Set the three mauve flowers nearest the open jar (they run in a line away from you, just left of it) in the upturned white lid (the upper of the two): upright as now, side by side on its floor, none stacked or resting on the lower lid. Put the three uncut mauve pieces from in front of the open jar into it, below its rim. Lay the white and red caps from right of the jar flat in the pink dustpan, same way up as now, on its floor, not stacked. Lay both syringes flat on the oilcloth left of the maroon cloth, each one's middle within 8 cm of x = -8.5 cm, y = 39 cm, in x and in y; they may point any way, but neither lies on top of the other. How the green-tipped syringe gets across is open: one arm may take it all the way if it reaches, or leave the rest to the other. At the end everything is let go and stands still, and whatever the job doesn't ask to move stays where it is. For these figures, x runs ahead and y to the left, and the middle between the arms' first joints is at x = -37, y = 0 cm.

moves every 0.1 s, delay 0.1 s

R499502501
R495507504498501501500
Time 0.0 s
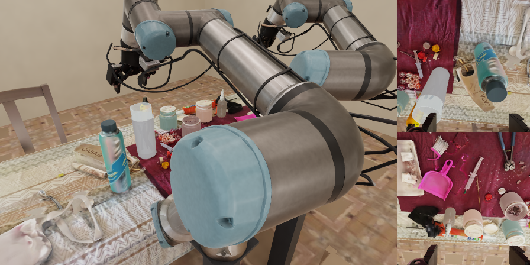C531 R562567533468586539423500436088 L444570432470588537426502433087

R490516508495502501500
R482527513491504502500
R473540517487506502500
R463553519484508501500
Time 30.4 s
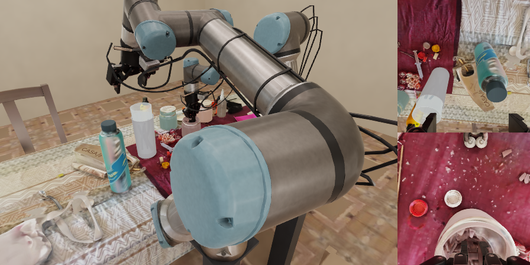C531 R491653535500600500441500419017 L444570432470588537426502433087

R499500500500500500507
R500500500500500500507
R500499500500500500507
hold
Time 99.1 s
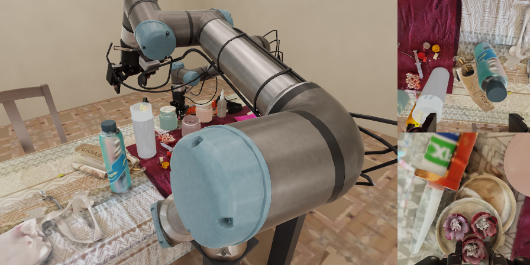C531 R471668576501600500577499436029 L444570432470588537426502433087

R500500500500500500510
R500500500500500500510
R500500500500500500508
hold
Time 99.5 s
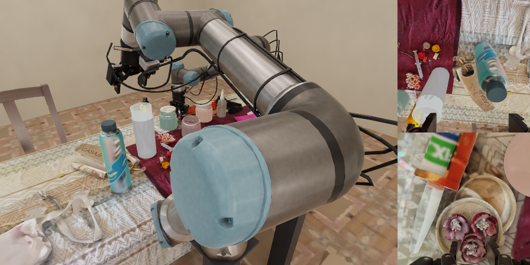C531 R471668576501600500577499436040 L444570432470588537426502433087

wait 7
R500486500
R501472500
R507456495500502500500
R513441492500505501500
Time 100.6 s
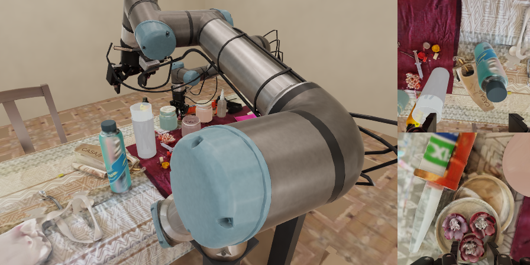C531 R471666576501600499577499436039 L444570432470588537426502433087

R524439484500512501500
R534441477500517501500
R540450473500520500505
R542456472500521500505
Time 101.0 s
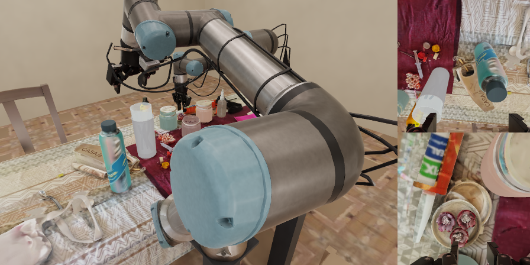C531 R477651572501600499570499429039 L444570432470588537426502433087

R532469478500516500505
R522479485500511500505
R513488492501506500500
R506493496501503500500
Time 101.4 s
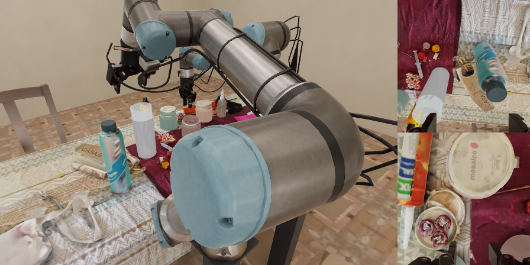C531 R485645567501600499560499420044 L444570432470588537426502433087

R503495498
R501496500
R500497500
R500498500
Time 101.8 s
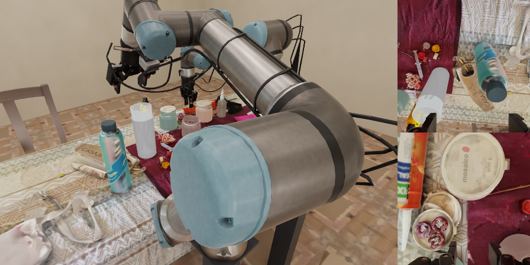C531 R485644567501600500559500420044 L444570432470588537426502433087

hold
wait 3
R503505498
R513515494499502500500
R528529486499504500500
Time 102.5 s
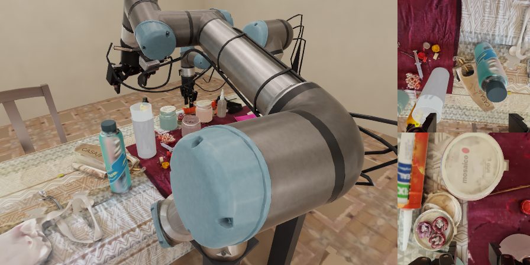C531 R486644566501600500559500420044 L444570432470588537426502433087

R544542477499507500500
R558554466500509500500
R568560457500510500500
R570560452500510500500
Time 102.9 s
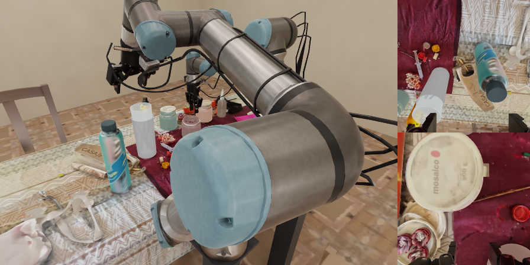C531 R495653562501600500556499417044 L444570432470588537426502433087

R566553452500509500500
R553541460500508500500
R536527472500505500500
R521516483500503500500
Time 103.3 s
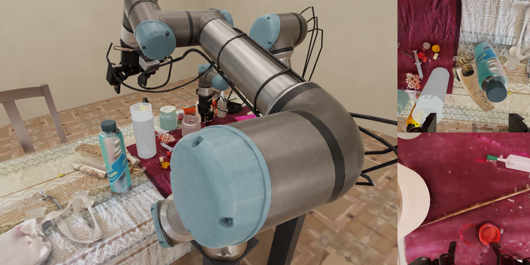C531 R511666550501600500549499413044 L444570432470588537426502433087

R511508491
R505504496
R503502498
hold
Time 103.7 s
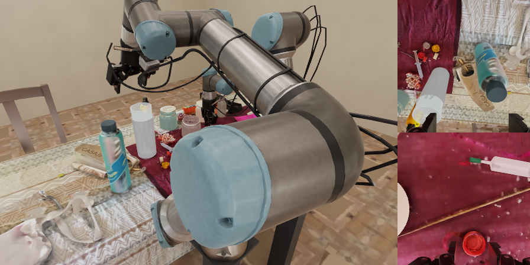C531 R514668547501600500548499412044 L444570432470588537426502433087

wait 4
R500501500
R501503500
R501504500
R502505500
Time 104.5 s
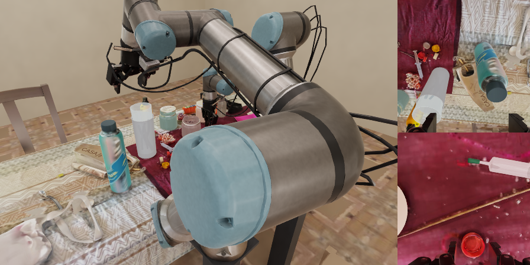C531 R514669547501600500547500412044 L444570432470588537426502433087

R502506500
R502507499
R502506499
R501506499
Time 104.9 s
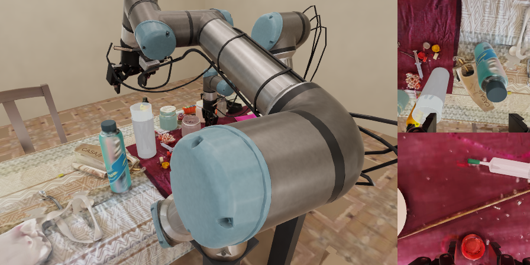C531 R515670547500600500547500412044 L444570432470588537426502433087

R501506499
R500506499
R500506499
R500506500
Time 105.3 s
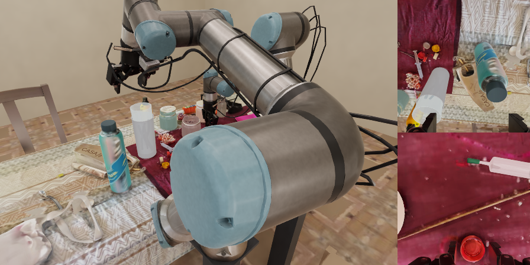C531 R515670547500600500547500412044 L444570432470588537426502433087

R500506500
R500506499
R500506499
R500506499
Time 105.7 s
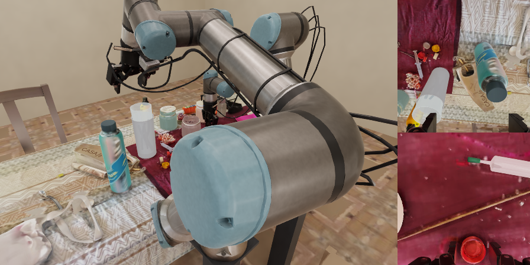C531 R515672547500600500547500412044 L444570432470588537426502433087

R500505499
R500504499
R500503499
R500503499
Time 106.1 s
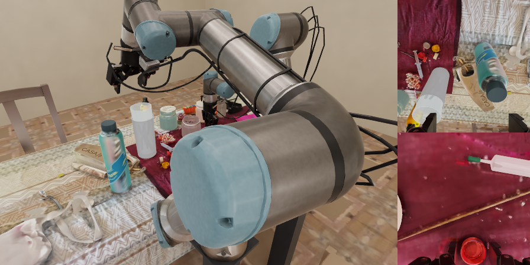C531 R515672547500600500547500412044 L444570432470588537426502433087

R500502499
hold
hold
hold
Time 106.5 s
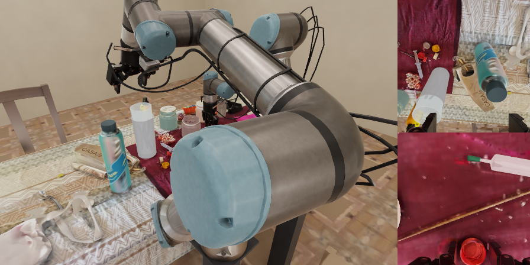C531 R515673547501600500547499412044 L444570432470588537426502433087

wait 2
R500500500500500500460
R500500500500500500460
R501500501500500500460
R501500501
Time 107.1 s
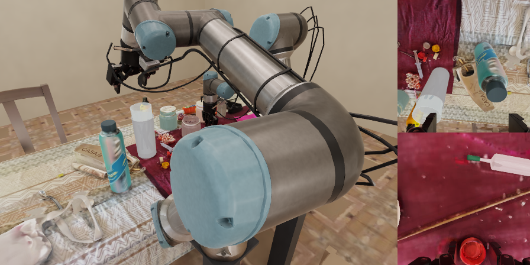C531 R515673547501600500548499412038 L444570432470588537426502433087

R500500501500500500469
R500500500500500500469
R500500500500501500469
hold
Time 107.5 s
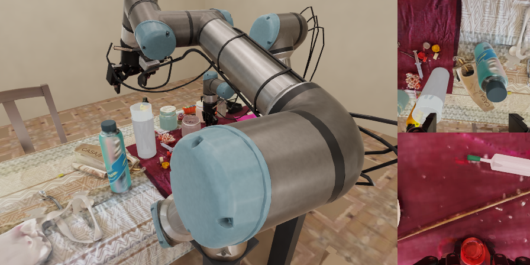C531 R515673547501600500548499412032 L444570432470588537426502433087

hold
hold
hold
R503485501
R507471503500502500490
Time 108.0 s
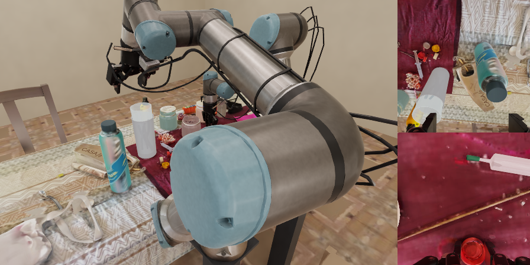C531 R515673547501600500547499412032 L444570432470588537426502433087

R523460509500507500490
R538452515501513501490
R552451520501517501490
R561451522500520501490
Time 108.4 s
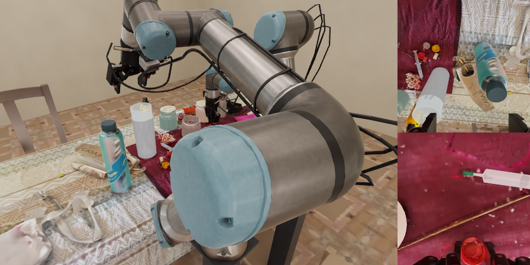C531 R519665549501600500542499409032 L444570432470588537426502433087

R566452523500522500490
R568452523500523500490
R564455522500522500490
R560458520500520500490
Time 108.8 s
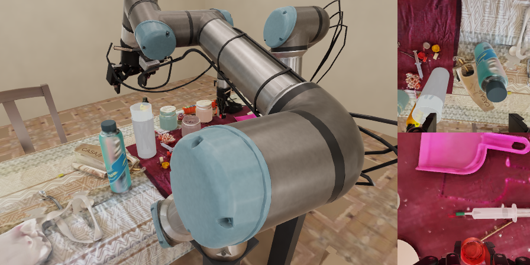C531 R537652555500600499523499403032 L444570432470588537426502433087

R544469515500515500490
R529478510500509500490
R516487506501505500490
R508492503
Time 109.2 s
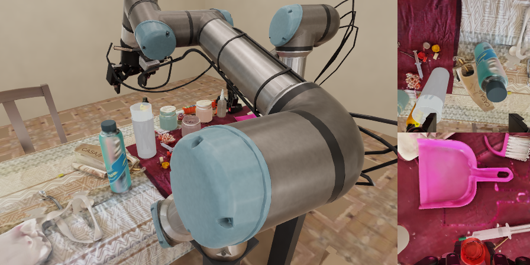C531 R547646559500600499512499401032 L444570432470588537426502433087

R503495502
R501497501
hold
hold
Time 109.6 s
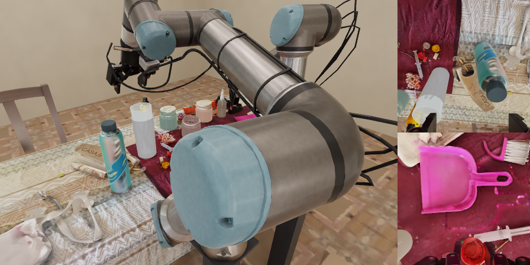C531 R548644559500600500511500401032 L444570432470588537426502433087

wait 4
R516515510
R553545529
R591575542
R584568537
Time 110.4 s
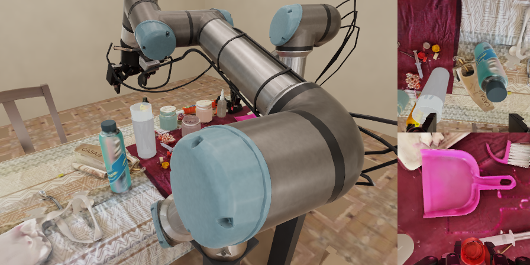C531 R555650563500600500511500401032 L444570432470588537426502433087

R583565530499499500490
R558544517
R537529510
R521517505
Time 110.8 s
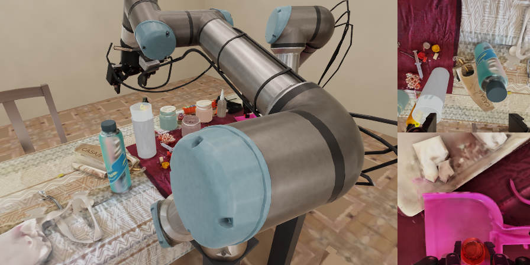C531 R572663570501600500511500401032 L444570432470588537426502433087

R510509502
R505505501
R502503500
R501502500
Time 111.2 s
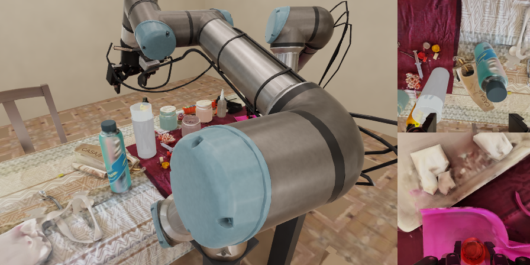C531 R575666571501600500512500401032 L444570432470588537426502433087

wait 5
R500501500
R500502500
R500503500
R500504500
R500505500
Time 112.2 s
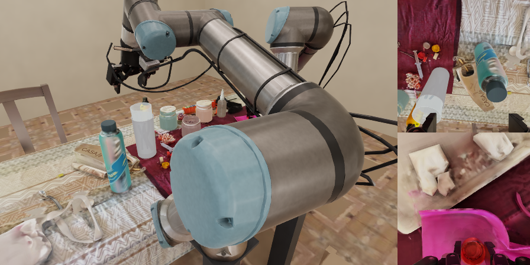C531 R576667571500600499512499401032 L444570432470588537426502433087

R500505500
R500504500
R500504500
R500504500
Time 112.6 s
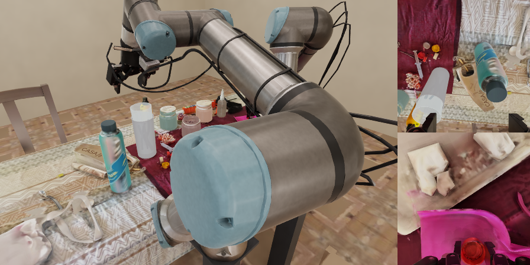C531 R576668571500600499512499401032 L444570432470588537426502433087

R500504500
R500504500
R500504500
R500504500
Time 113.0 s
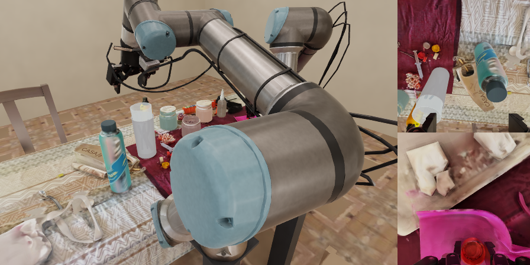C531 R576669571500600499512499401032 L444570432470588537426502433087

R500504500
R500504500
R500503500
R500502500
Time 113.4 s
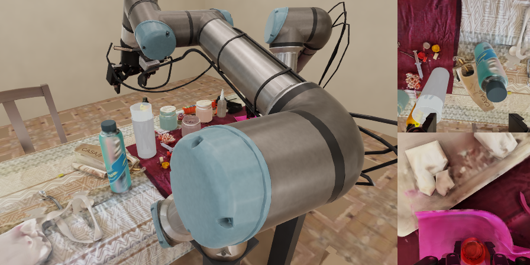C531 R576670571500600499512499401032 L444570432470588537426502433087

hold
hold
hold
R500501500500500500514
R500500500500500500509
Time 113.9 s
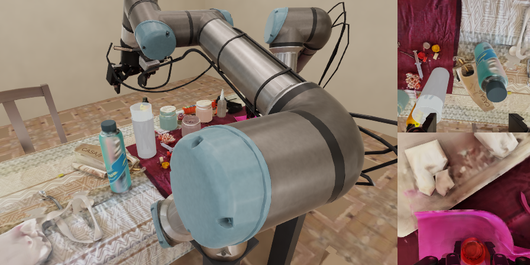C531 R576670571500600499512499401032 L444570432470588537426502433087

R500500500500500500509
R500500500500500500509
R500500500500500500508
hold
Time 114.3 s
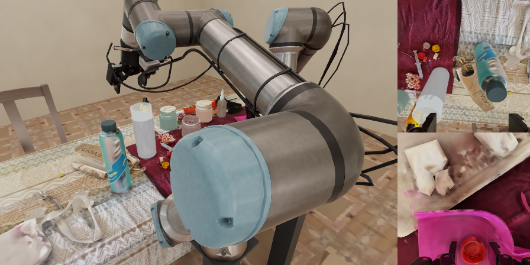C531 R576670571500600499512499401041 L444570432470588537426502433087

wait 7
R499485499
R498471498
R487457491500504500500
R477447485501507500500
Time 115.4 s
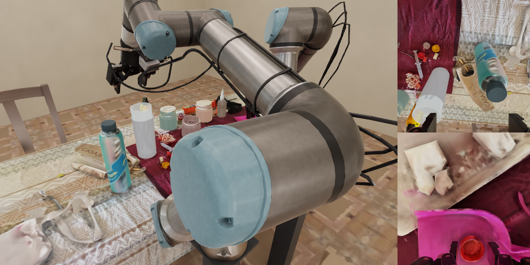C531 R575668570500600499512499401041 L444570432470588537426502433087

R465446476501511500500
R456447469501514500500
R450450464500516500500
R446452462500517500500
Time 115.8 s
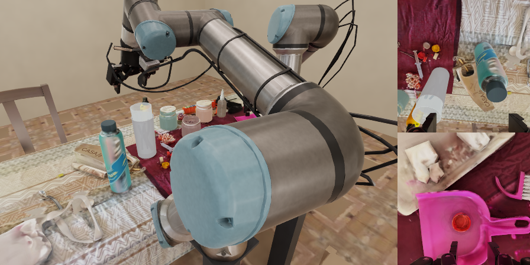C531 R566654564500600499502499400041 L444570432470588537426502433087

R448456463500516500500
R451459465500515500500
R464470474500511500500
R477479483501507500500
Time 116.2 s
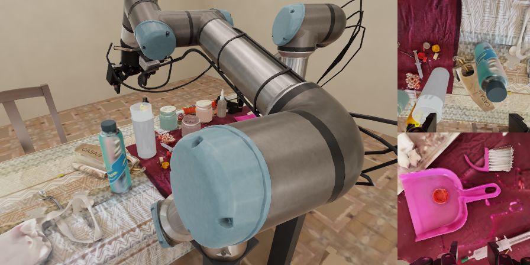C531 R555645556500600499490499400041 L444570432470588537426502433087

R487488491501504500500
R494493496
R497496499
R499497500
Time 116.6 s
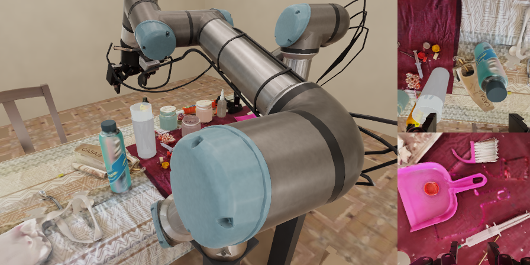C531 R551642553500600499486499401041 L444570432470588537426502433087

R500498500
R500498500
hold
hold
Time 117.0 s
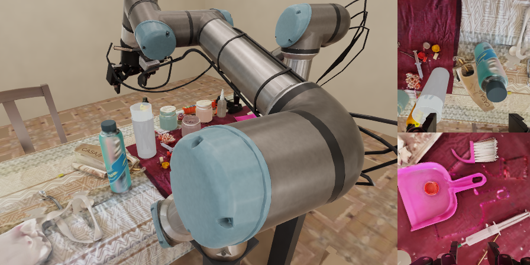C531 R551641553500600500485500401041 L444570432470588537426502433087

hold
R490506498
R464521491
R430542478
R398563460
R412555463
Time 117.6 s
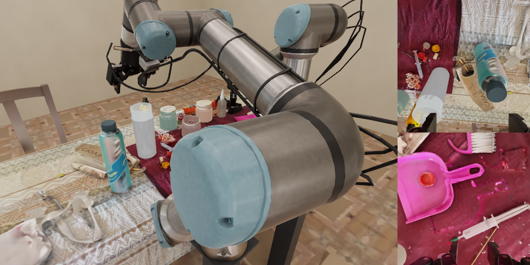C531 R540647550500600500485500401041 L444570432470588537426502433087

R402564448
R407564440
R428551451
R443543456
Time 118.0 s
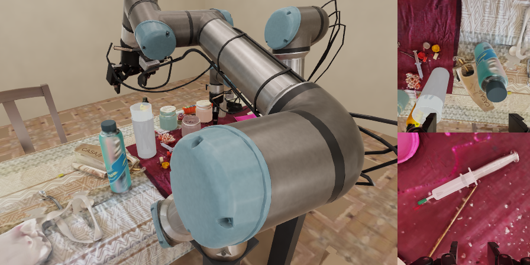C531 R517661539500600500485500401041 L444570432470588537426502433087

R464528470
R479517482
R489510490
R495506495
